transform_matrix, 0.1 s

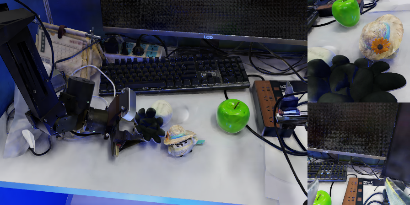R 249 -297 215, 99 7 9, 6 -99 11, 88. L 293 26 22, 20 -91 -36, -97 -14 -19, 48. Camera -223 -42 565, 75 7 -66, 9 -100 0
right matrix: -0.099 0.056 0.993 0.249 0.101 -0.993 0.066 -0.297 0.990 0.107 0.093 0.215; gripper: 0.088
left matrix: -0.118 -0.972 0.202 0.293 -0.391 -0.142 -0.909 0.026 0.913 -0.187 -0.363 0.022; gripper: 0.048

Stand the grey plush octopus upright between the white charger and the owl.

right matrix: -0.100 0.056 0.993 0.249 0.101 -0.993 0.066 -0.297 0.990 0.107 0.093 0.215
left matrix: -0.126 -0.966 0.224 0.296 -0.393 -0.159 -0.906 0.026 0.911 -0.203 -0.360 0.024; gripper: 0.025
